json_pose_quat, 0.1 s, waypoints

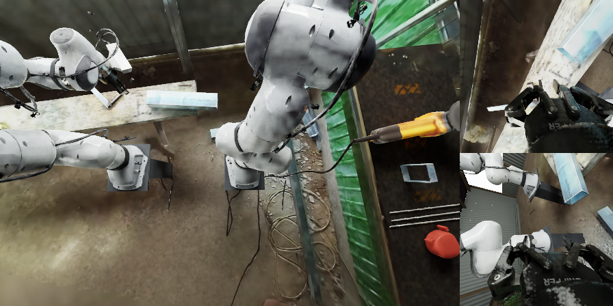R 272 -309 199, -69 59 -42, 44 -12 -89, 88. L 335 297 86, -1 0 -100, -82 -57 1, 34. Camera -90 -208 936, 13 -1 -99, -1 -100 1
{"right": {"position": [0.272, -0.309, 0.199], "rotation": [0.508, -0.728, -0.426, 0.173], "gripper": 0.088}, "left": {"position": [0.335, 0.297, 0.086], "rotation": [0.001, 0.886, -0.463, -0.006], "gripper": 0.034}}

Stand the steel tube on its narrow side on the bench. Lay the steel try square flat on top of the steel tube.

{"right": {"position": [0.296, -0.275, 0.150], "rotation": [0.558, -0.717, -0.371, 0.191]}, "left": {"position": [0.330, 0.324, 0.084], "rotation": [-0.002, 0.897, -0.441, -0.003], "gripper": 0.039}}
